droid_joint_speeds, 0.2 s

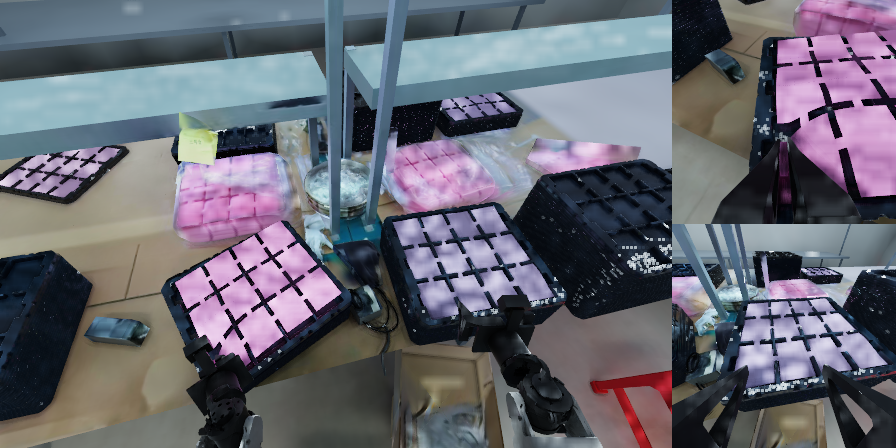R joints 31 -4 -3 127 -3 -27 1, 442 -253 202, 93 0 -37, 1 -100 3, 89. L joints -36 1 0 -126 26 29 -44, 353 319 123, 64 47 -61, 60 -80 1, 9. Torso joints -214. Base. Head 0 50. Camera 159 60 809, 65 0 -76, 0 -100 0

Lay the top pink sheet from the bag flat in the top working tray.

[0.00, 0.00, 0.00, 0.00, 0.00, 0.00, 0.00, 0.01, -0.06, -0.01, -0.03, -0.03, -0.02, -0.05, -0.04, 1.00, 0.000, 0.000, 0.000, 0.00, 0.00, 0.00]
